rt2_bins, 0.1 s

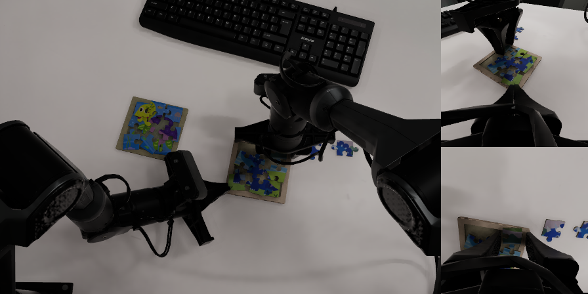R 292 -98 18, -4 0 -100, 1 -100 0, 40. L 219 4 15, 35 -77 -53, -91 -42 0, 0. Camera 7 -9 852, 33 2 -94, 3 -100 -1

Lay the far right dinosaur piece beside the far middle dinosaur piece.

0 128 128 128 128 128 128 167 128 128 128 128 128 128 255
